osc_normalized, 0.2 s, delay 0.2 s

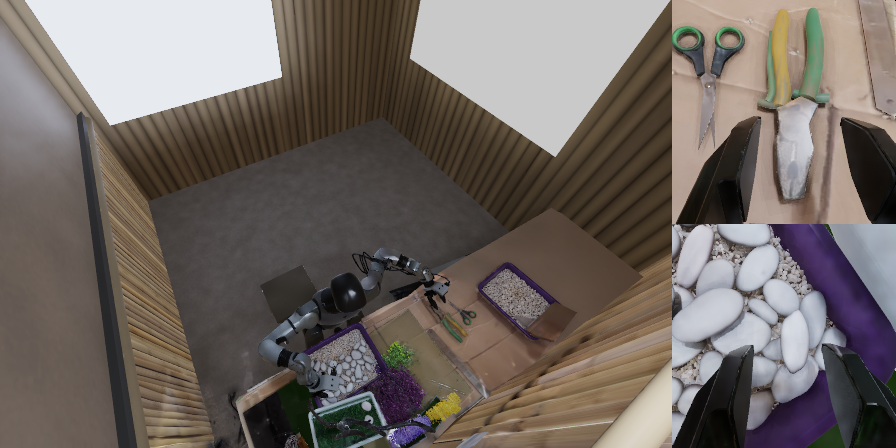R 252 -156 72, 28 36 -89, 86 -51 6, 37. L 121 447 73, 78 20 -60, 26 -97 2, 46. Camera 456 -201 1433, -55 22 -80, 38 93 0

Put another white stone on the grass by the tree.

[0.001, -0.012, -0.011, -0.008, 0.011, 0.007, 0.14, 0.000, 0.000, 0.000, 0.000, 0.000, 0.000, -0.12]
